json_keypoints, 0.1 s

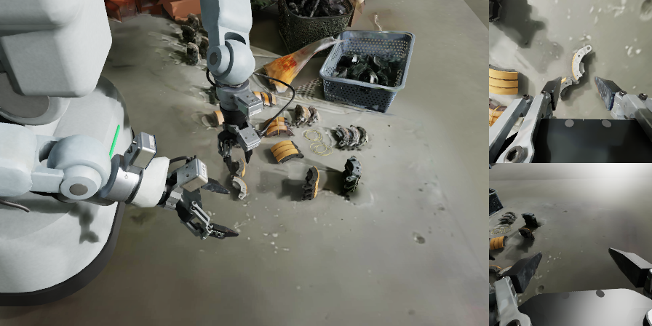R 307 -211 237, 81 12 -57, 14 -99 -1, 101. L 319 81 82, 5 -4 -100, -84 -54 -2, 51. Camera 314 -770 906, 2 72 -69, 100 -2 0
{"right": {"points": [209.4, -225.8, 305.7, 298.1, -151.0, 237.6, 315.7, -271.2, 236.9]}, "left": {"points": [313.1, 85.7, 201.9, 288.7, 61.8, 81.5, 348.7, 100.4, 82.8]}}

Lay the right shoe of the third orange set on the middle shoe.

{"left": {"points": [319.0, 81.8, 194.9, 291.6, 62.1, 74.5, 351.7, 98.5, 75.4]}}
